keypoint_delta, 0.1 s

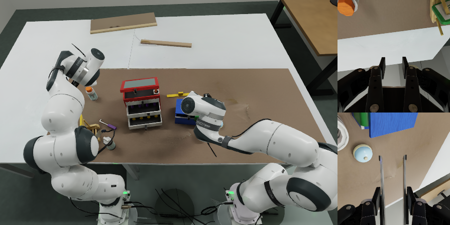R 242 892 569, 49 74 46, -8 -49 87, 44. L -567 851 687, -68 73 3, -13 -7 -99, 33. Camera 1130, -1 86 51, 100 1 0

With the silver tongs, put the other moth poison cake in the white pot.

R521488552448526486492525481 L500500500499500496501500505
